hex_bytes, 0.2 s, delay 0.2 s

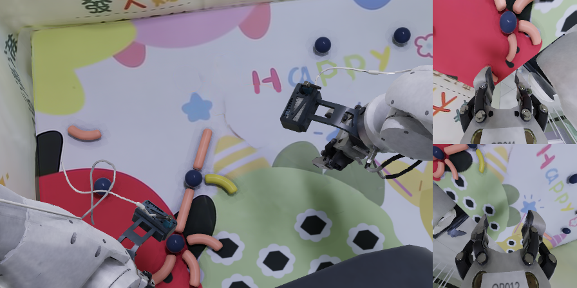R 184 849 283, -30 94 15, 45 0 89, 74. L -137 965 79, 10 99 10, 81 -2 -58, 45. Camera 1042, 0 95 32, 100 0 0

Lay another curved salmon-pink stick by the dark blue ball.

80080080080080080067A78870F80C83678767BA3C
